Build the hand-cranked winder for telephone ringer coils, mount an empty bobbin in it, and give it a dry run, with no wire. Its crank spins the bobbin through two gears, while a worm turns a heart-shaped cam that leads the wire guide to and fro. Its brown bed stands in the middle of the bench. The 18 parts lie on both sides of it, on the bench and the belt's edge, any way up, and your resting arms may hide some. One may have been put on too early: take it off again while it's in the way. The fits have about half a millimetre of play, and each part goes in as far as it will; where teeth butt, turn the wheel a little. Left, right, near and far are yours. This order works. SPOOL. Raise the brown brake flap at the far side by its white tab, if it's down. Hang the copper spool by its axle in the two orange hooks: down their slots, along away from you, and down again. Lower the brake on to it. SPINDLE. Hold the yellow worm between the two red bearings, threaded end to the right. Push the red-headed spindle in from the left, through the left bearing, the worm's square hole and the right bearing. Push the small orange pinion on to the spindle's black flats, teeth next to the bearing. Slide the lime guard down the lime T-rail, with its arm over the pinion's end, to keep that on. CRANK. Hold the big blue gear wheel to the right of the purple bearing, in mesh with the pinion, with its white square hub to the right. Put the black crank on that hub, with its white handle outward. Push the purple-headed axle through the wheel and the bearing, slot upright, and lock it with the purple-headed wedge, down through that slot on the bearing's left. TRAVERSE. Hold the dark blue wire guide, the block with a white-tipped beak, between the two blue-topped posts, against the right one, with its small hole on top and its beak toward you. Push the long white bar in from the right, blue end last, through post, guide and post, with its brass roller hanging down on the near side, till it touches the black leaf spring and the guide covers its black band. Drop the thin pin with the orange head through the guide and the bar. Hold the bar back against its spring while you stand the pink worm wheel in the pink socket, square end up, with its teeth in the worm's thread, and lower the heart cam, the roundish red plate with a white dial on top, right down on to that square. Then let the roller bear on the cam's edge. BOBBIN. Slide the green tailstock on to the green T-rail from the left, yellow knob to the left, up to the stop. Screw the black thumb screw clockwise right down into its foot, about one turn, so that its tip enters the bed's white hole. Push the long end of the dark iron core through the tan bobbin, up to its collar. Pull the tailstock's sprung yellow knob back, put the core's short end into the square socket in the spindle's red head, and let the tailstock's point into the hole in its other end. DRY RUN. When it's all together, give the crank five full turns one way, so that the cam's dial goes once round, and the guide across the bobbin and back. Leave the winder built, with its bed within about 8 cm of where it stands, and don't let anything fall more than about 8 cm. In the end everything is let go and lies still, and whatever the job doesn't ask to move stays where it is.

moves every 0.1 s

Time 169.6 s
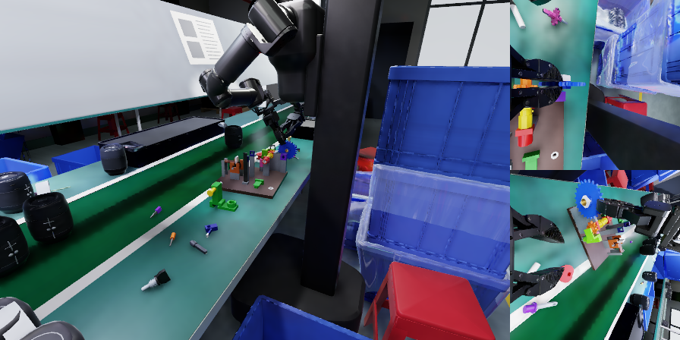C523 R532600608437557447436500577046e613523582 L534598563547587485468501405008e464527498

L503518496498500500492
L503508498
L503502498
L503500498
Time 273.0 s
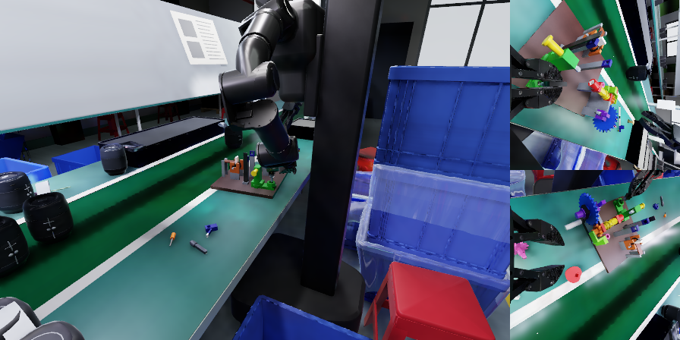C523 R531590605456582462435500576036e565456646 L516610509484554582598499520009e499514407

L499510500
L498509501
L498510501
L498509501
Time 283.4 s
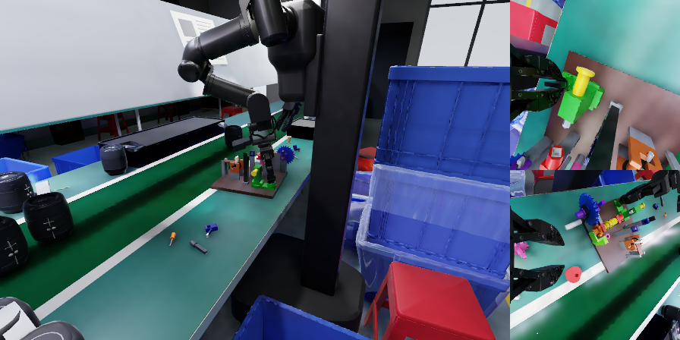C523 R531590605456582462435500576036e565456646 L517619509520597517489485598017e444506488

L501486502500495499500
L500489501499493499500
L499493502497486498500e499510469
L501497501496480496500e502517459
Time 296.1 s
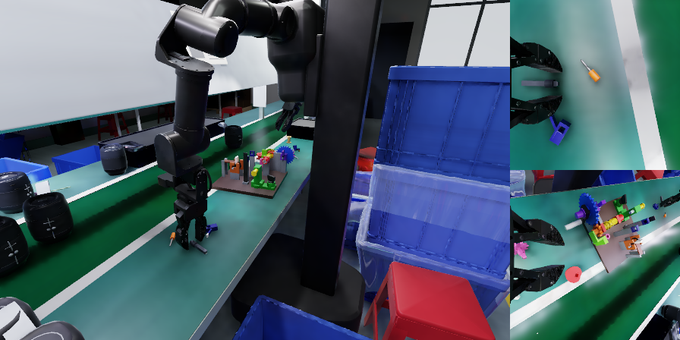C523 R531590605456582462435500576036e565456646 L450635415493600506560499580045e475488404

hold
hold
L500500499500500500460
L500500500500500500460
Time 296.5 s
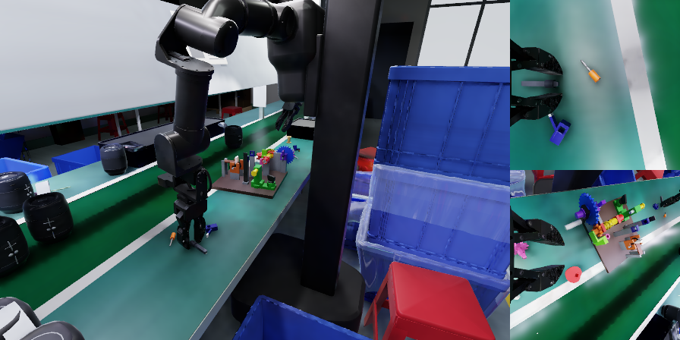C523 R531590605456582462435500576036e565456646 L450635415493600506560499580025e475488404

L500500500500500500465
L500500500500500500484
L500500500500500500485
L500500500500500500485
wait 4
L501493500
L501487500
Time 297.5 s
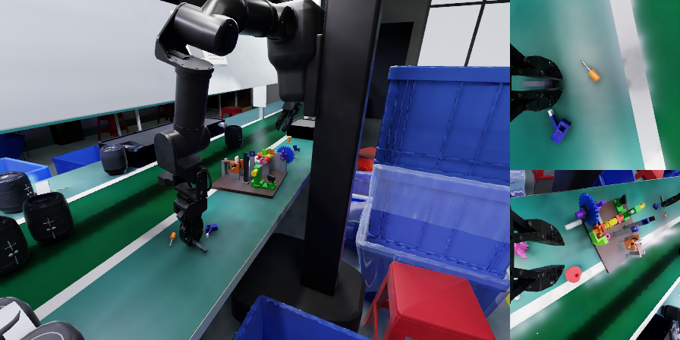C523 R531590605456582462435500576036e565456646 L450633415493600506560499580016e475486404

L500472499
L501461499
L499460499
L499465502
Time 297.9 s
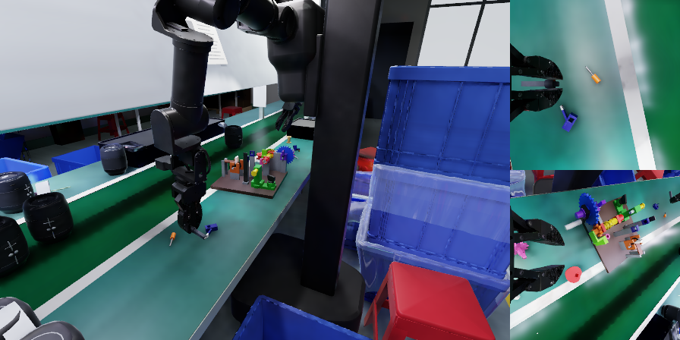C523 R531590605456582462435500576036e565456646 L450619414493600506560500580016e476474402

L500476503
L499485502
L500493502
L499497501
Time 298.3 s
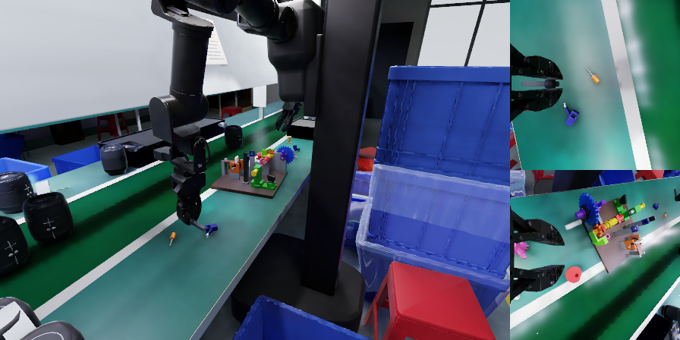C523 R531590605456582462435500576036e565456646 L450614415493600506560500580016e477468402

hold
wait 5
R513508501501494497500e506502500
R543525507505481490500e517506499
R563537521510474484500e524510498
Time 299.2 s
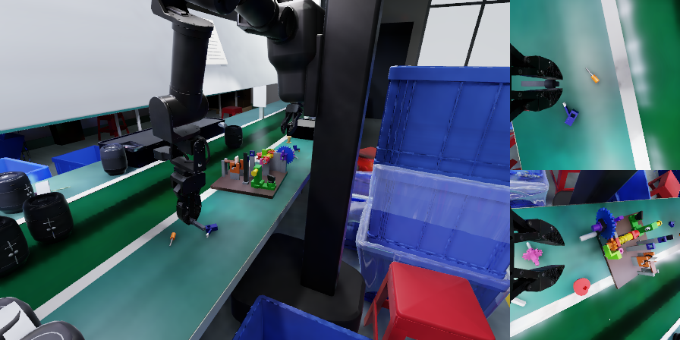C523 R544597607473587459422505562036e568458646 L450614415493600506560500580016e477468402

R549531526510481487500e519509498
R517513515505493495500e509505499
R502503504
hold
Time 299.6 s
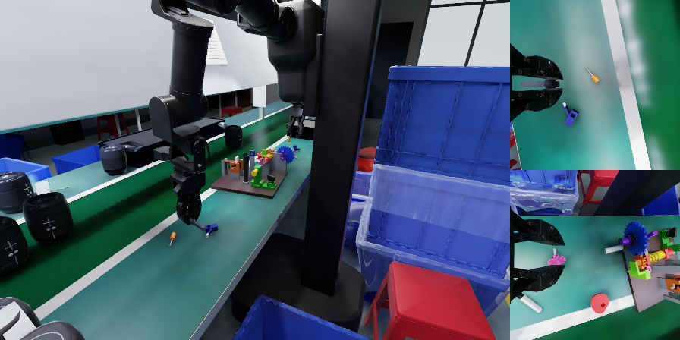C523 R552603612484592463416507553036e572460645 L450614415493600506560500580016e477468402

hold
hold
R503502502e502501500
R511508509503498497500e506504499
R522515519506494495500e511507498
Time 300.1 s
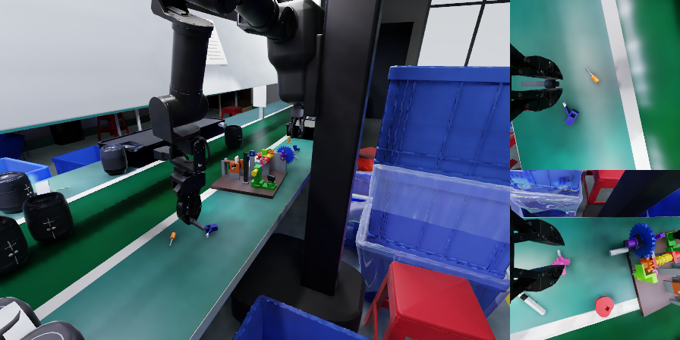C523 R556605615488593465414508551036e574461645 L450614415493600506560500580016e477468402

R528522529510492493500e516511498
R534527540513492490500e519516497
R535529547515491489500e520521496
R533530555518491488500e519526495
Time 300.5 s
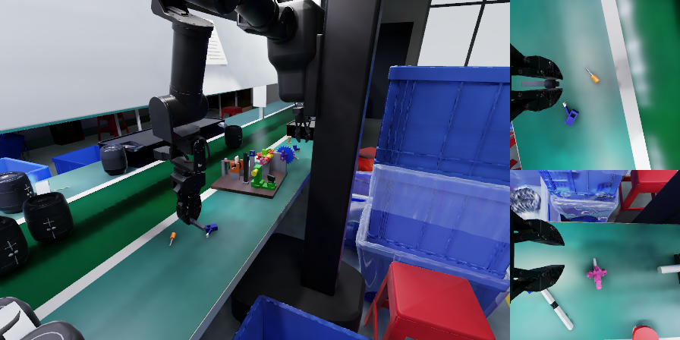C523 R571616633507599485409513541036e581468644 L450614415493600506560500580016e477468402

R528529561520491488500e517531495
R518525565521492489500e513534495
R508519567523494489500e508536495
R495512566524495491500e502538495
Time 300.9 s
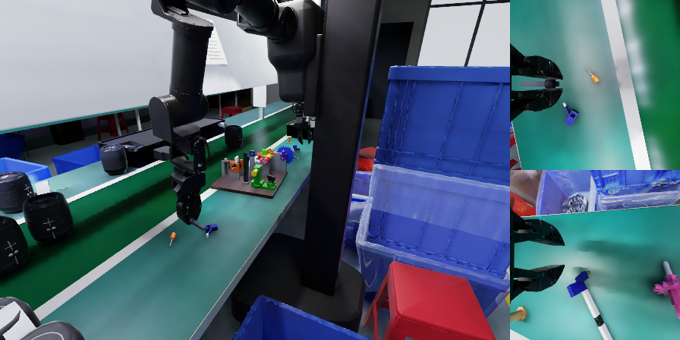C523 R579625661525595519408517534036e586482642 L450614415493600506560500580016e477468402

R482504562524496493500e496537495
R473496558524498496500e491535496
R464490551523499499500e487532497
R460485543521500500500e484528497
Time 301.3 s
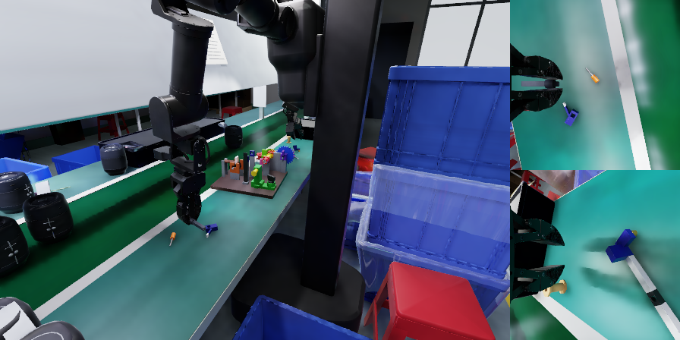C523 R568622685529581551407510536036e583495640 L450614415493600506560500580016e477468402

R460484533519500502500e483524498
R464484525515500503500e485519498
R472487517510500503500e488513499
R483491510506501502500e492507499
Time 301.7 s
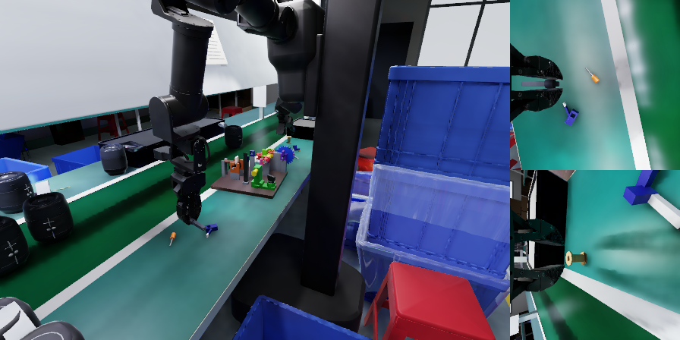C523 R555616694526571566407500538036e578502639 L450614415493600506560500580016e477468402

R493497503e496504500
hold
hold
hold
hold
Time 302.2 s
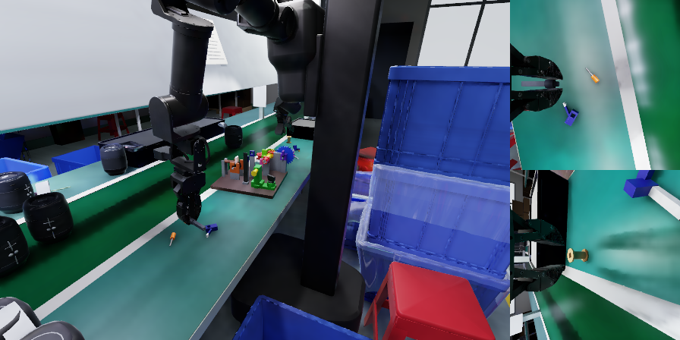C523 R554615694527570566408499538036e577503639 L450614415493600506560500580016e477468402

R500500500501500500515
R500500500501500500515
R501500500500500500511
R501500500500500500505
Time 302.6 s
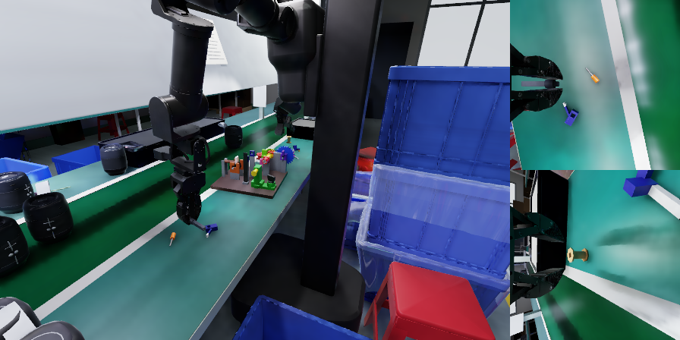C523 R554615694527570567408499538050e577503639 L450614415493600506560500580016e477468402

hold
hold
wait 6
R500500500500502503500
R501501500500504506500
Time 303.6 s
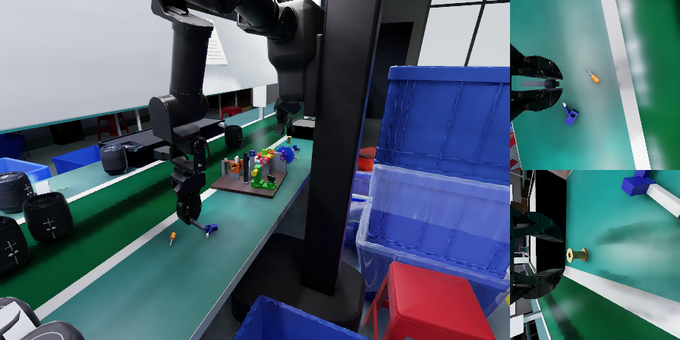C523 R554616694526570566408496540051e577503639 L450614415493600506560500580016e477468402

R502502499500509513500
R503503498500513519500
R503504497501516524500
R504504497501518527500
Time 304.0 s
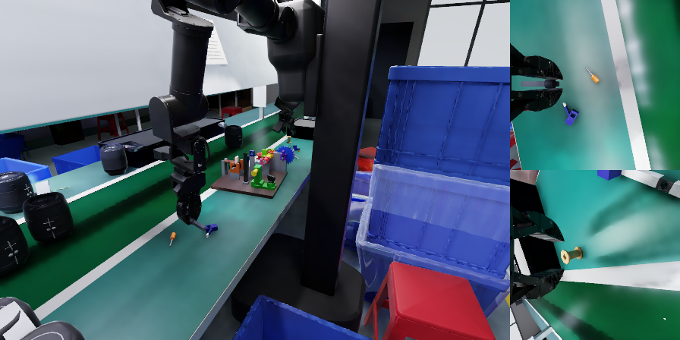C523 R555618693516577562424470557051e581500639 L450614415493600506560499580016e477468402

R504504497500519527500
R503503499501519527500
R503503500501519528500
R507504500501519528500
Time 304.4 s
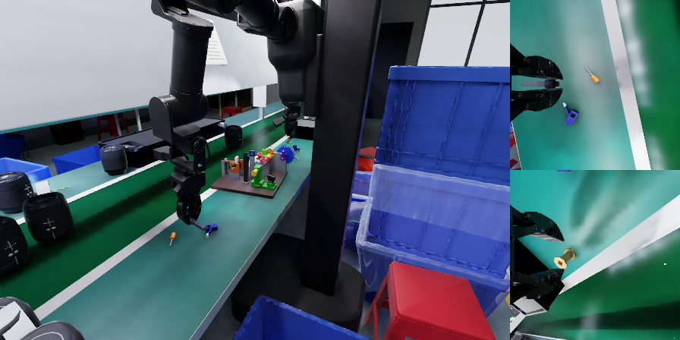C523 R555621691499581559462445574051e586493639 L450614415493600506560499580016e477468402

R509504500501519527500
R510505499500519526500
R510505499500519526500
R509505498501519527500
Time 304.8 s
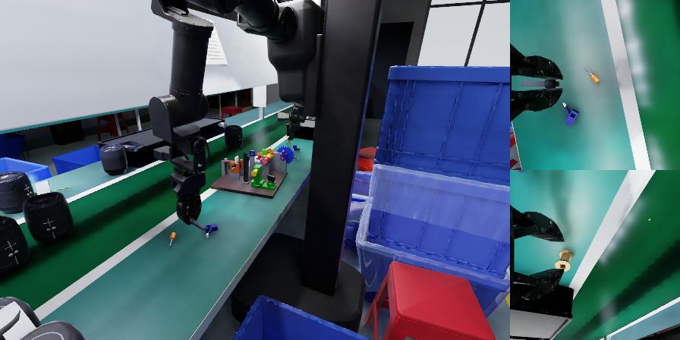C523 R556622691483577562509438578051e589491638 L450614415493600506560499580016e477468402

R511507496501519526500
R512509494500519526500
R511508495500519527500
R510507496500519528500
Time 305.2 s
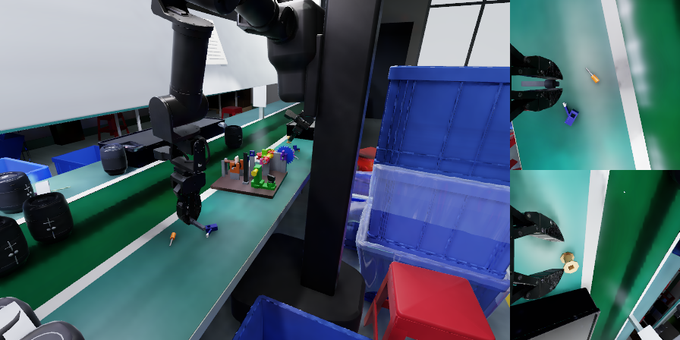C523 R558624689472567568553452570051e595500631 L450614415493600506560499580016e477468402

R509507496500520528500
R508507496501520527500
R506506497501519526500
R506505498500518525500
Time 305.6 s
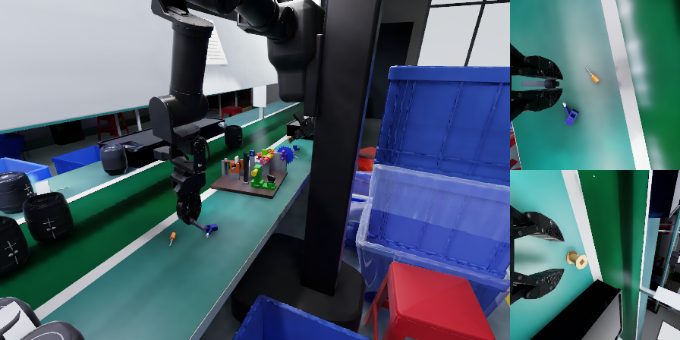C523 R561627687468556576584480550051e601515618 L450614415493600506560499580016e477468402

R504503500501514521500
R503502500501512516500
R502501501501508511500
R499500501501505507500
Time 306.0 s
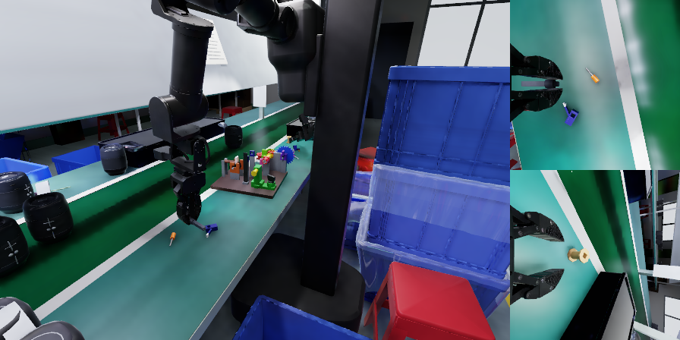C523 R562628687468549581593498538051e601523608 L450614415493600506560499580016e477468402

R500499501501503503500
R498499501
R499499501
hold
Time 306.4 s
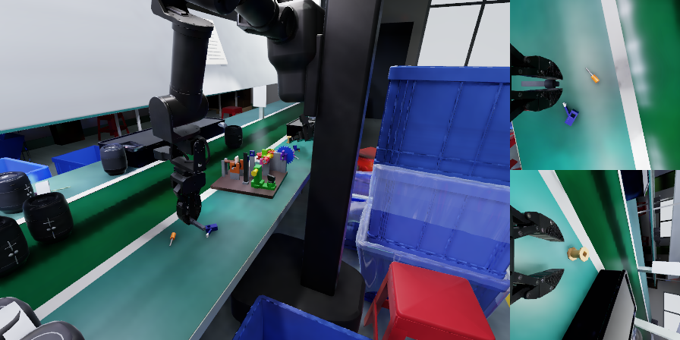C523 R562628687469548582593499536051e600525607 L450614415493600506560499580016e477468402

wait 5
R497500506
R495500511500500501500
R491502521501500502500
R488504529502500502500
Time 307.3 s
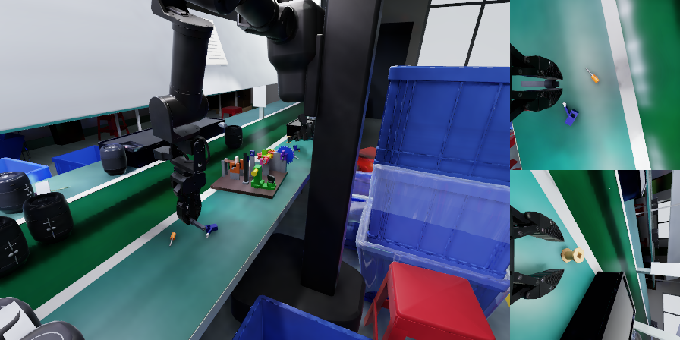C523 R559629693467547582593501537051e597527607 L450614415493600506560499580016e477468402

R488507528
R491508525
R495507516
R497504512
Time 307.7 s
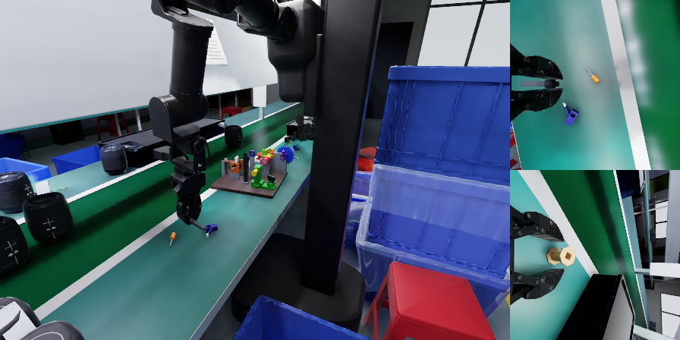C523 R556631701467545583593501537051e588532607 L450614415493600506560499580016e477468402

R499503505
R500501502
hold
hold
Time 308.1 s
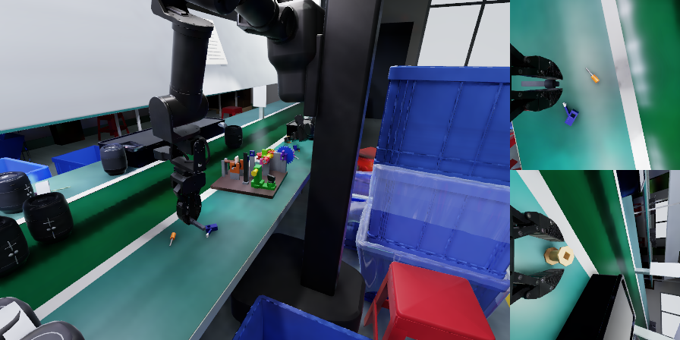C523 R555632702467545583593501536051e587533607 L450614415493600506560499580016e477468402

R500501500500500500460
R500501500500500500460
R500500500500500500460
R501501499500500500476
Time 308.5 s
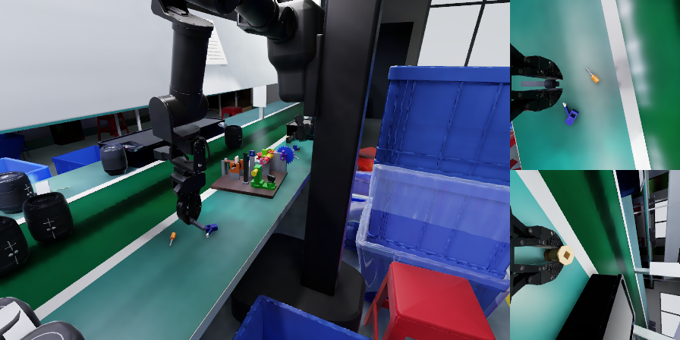C523 R555632702467545583593501536021e586533607 L450614415493600506560499580016e477468402

R500501499500500500480
R500501499500500500480
R500501499499500500480
hold
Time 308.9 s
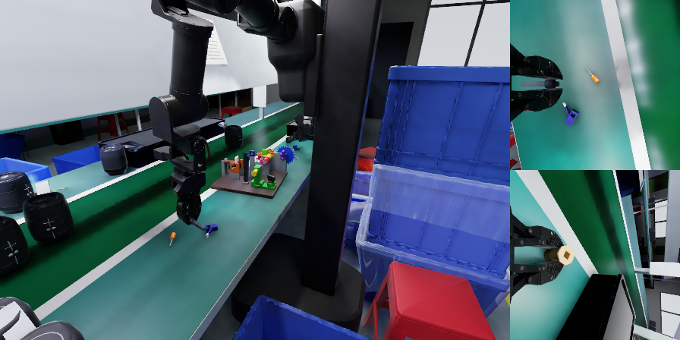C523 R555632702467545583593501536021e587533607 L450614415493600506560499580016e477468402

hold
hold
hold
R501494497
R502488495
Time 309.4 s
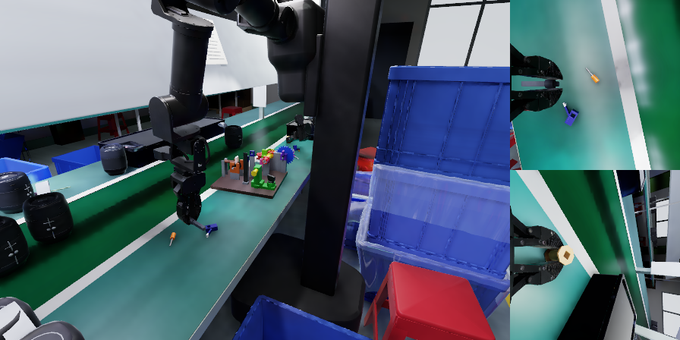C523 R556631701468546583593501536021e589531608 L450614415493600506560499580016e477468402

R500477488503497499490
R496468482505495498490
R486474464509489492490
R476481451514483488490
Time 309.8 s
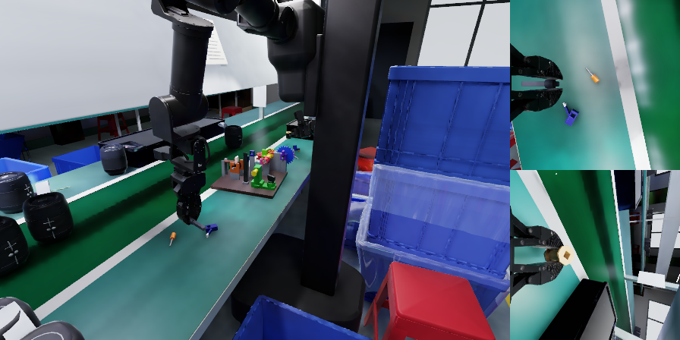C523 R552620690462540583588489546021e598524611 L450614415493600506560499580016e477468402

R471488442516480486490
R472488442517480486490
R470486444517479486490
R469486445517480486490
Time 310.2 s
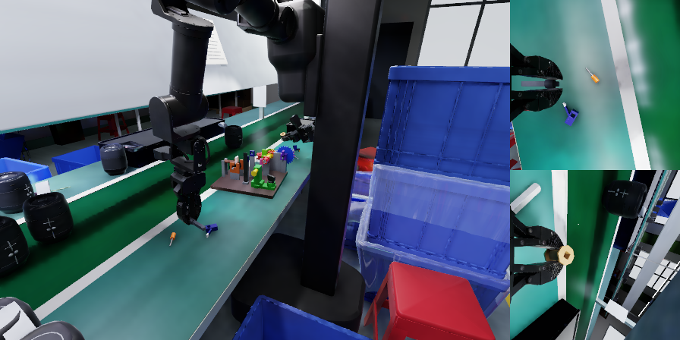C523 R541616665445529578565457562021e599522612 L450614415493600506560499580016e477468402

R469485444517480486490
R469485442516479486490
R468484442515479488490
R469484442514479489490
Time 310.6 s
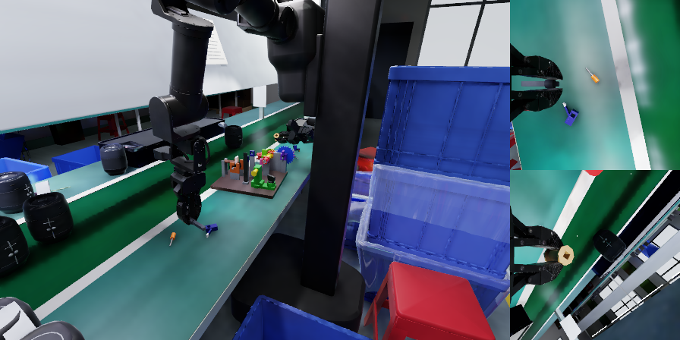C523 R528610641428524565534430563021e600517617 L450614415493600506560499580016e477468402

R469483441512478491490
R470482441511477493490
R471481441508475495490
R470481441505475497490
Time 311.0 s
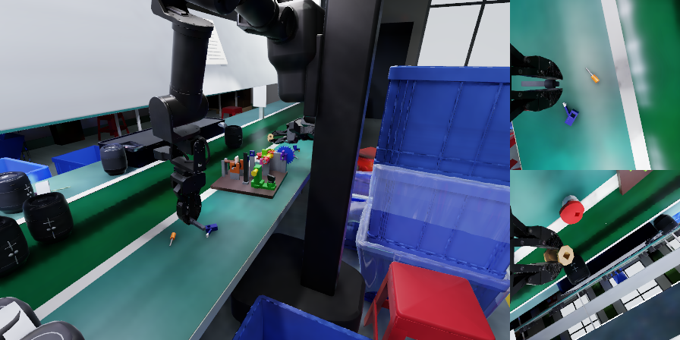C523 R517604616412524540504418558021e599512621 L450614415493600506560499580016e477468402

R471479442503474499490e498489510
R472479441501473501490
R474478443500473502490
R473478443498472502490
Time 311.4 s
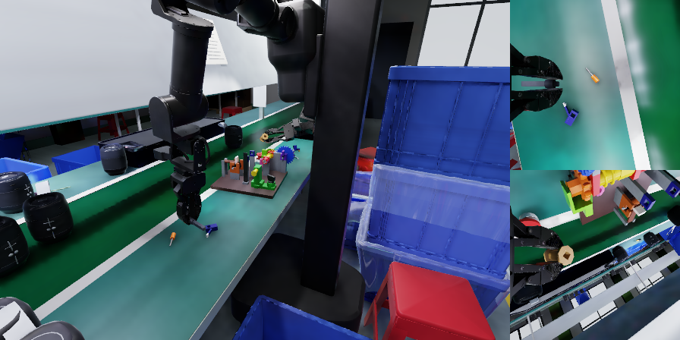C523 R506597591403524502481418553021e597509626 L450614415493600506560499580016e477468402

R473477443497471502490
R473476443498471503490
R472475443498472503490
R472475443497472503490
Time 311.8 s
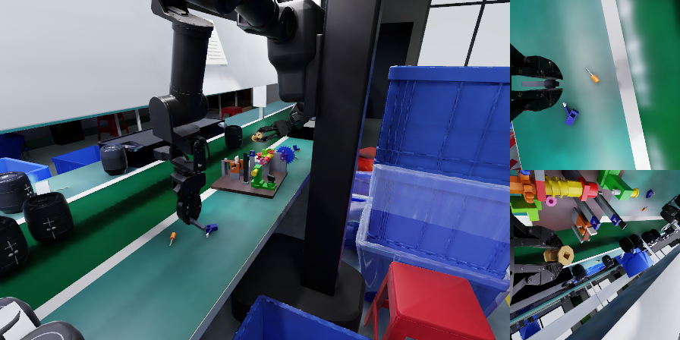C523 R497589565411522461461419544021e592508629 L450614415493600506560499580016e477468402

R472475444497471504490
R471475444497471504490
R472476448498474504490
R473477451498476504490
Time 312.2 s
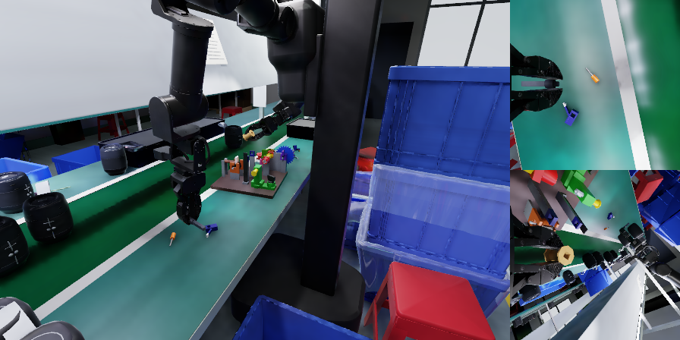C523 R488581542433518428448419528021e582516629 L450614415493600506560499580016e477468402

R479481460498480503490
R482483469498484503490
R489490479499489502490
R492492487499493502490
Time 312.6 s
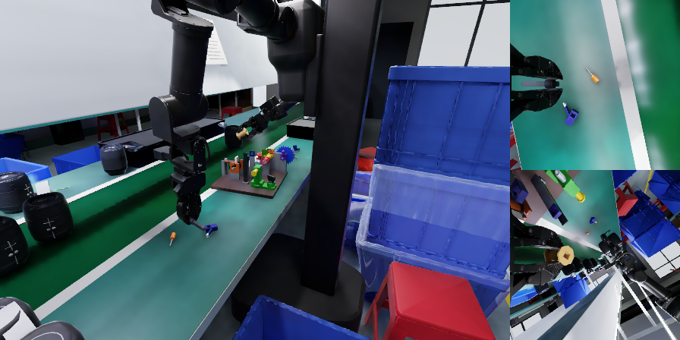C523 R482576530449515416445418518021e572524626 L450614415493600506560499580016e477468402

R497496495499496501490
R499497499
hold
R501498499
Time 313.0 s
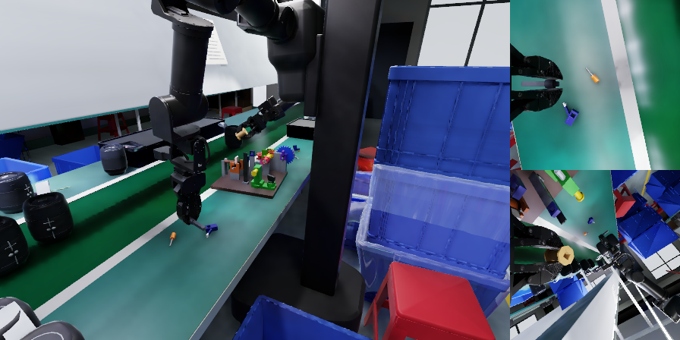C523 R481576529450515414445418518021e570525626 L450614415493600506560499580016e477468402

R500498499
hold
hold
hold
L501493501500501500490
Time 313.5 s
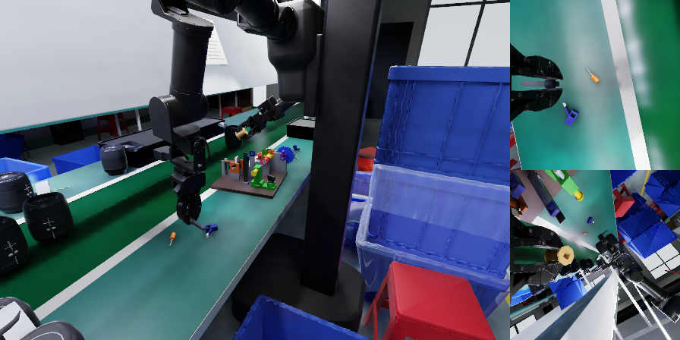C523 R481575529451514414445418518021e570525626 L450613415493600506560499580016e477467402

L501486502501502500490
L502469506502503501490
L502455509502504502490
L503442513502506503490
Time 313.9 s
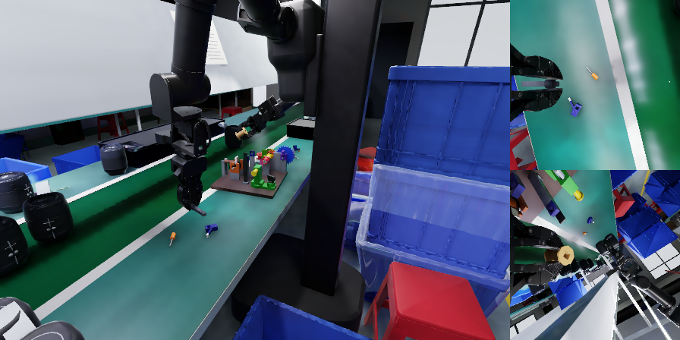C523 R481575529451514414445418518021e570525626 L452599417492599508564499577016e481454403

L504436516503507503490
L508437524505510504490
L512440530506514505490
L521450541508519507490
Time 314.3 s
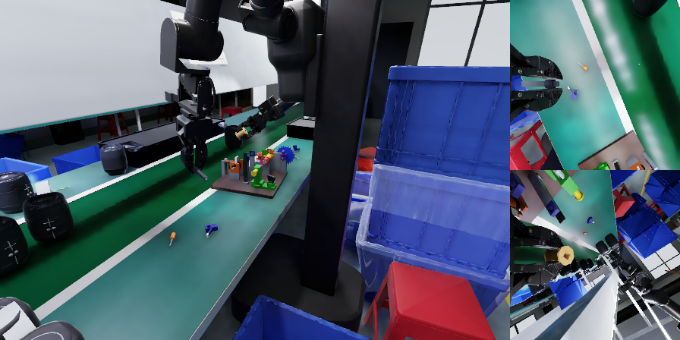C523 R481575529451514414445418518021e570525626 L455574427487598517577499564016e492431409

L524459549510523509490
L530472558512526508490
L530480559513528509490
L531486562514529510490
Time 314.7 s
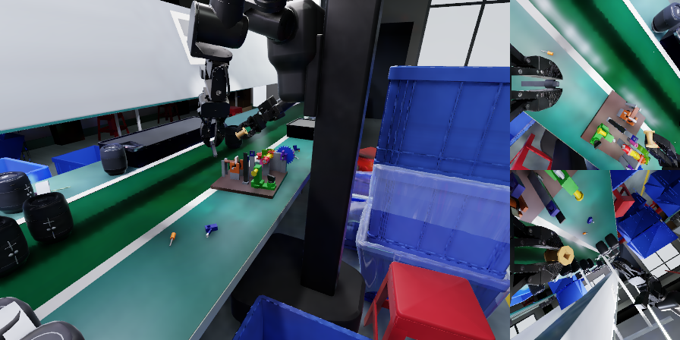C523 R481575529451514414445418518021e570525626 L466562451485591539596504527016e501424413

L531489561513529510490
L531491563514529510490
L530491564514529510490
L530490564514529510490
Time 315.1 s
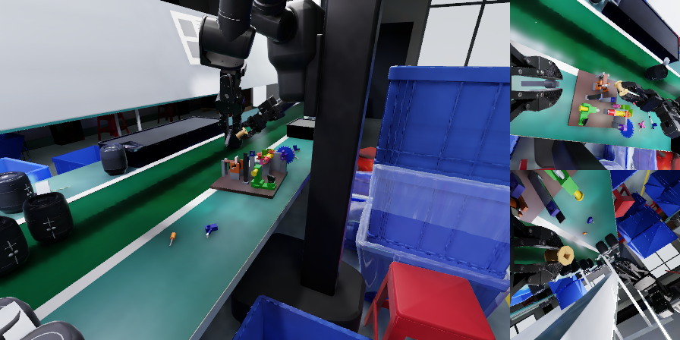C523 R481575529451514414445418518021e570525626 L478559476494580559597518486016e500431408

L530489565514530510490
L530489564514530510490
L530489564514531511490
L530491563513531511490
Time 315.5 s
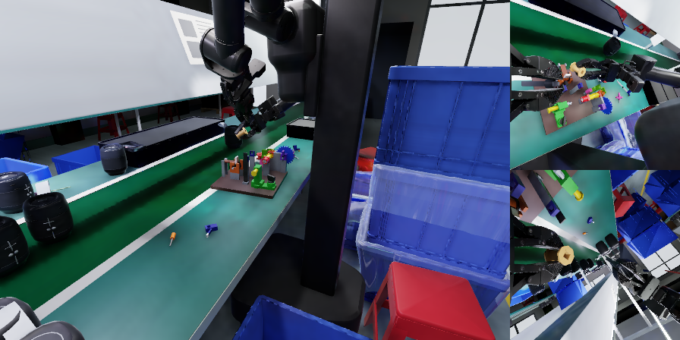C523 R481575529451514414445418518021e570525626 L491555502513568572578537451016e490447402

L529492564514530511490
L526497558513527509490
L523502551512524508490
L515512537509517507490
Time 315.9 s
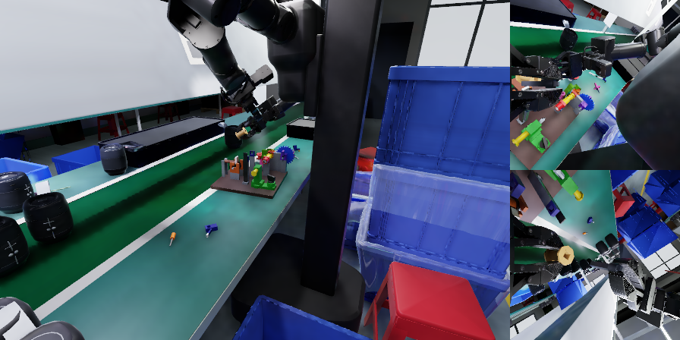C523 R481575529451514414445418518021e570525626 L501556524532559574550556434016e476474402

L510519528506512505490
L507518516503507502490
L505511510502504501490
L503506504
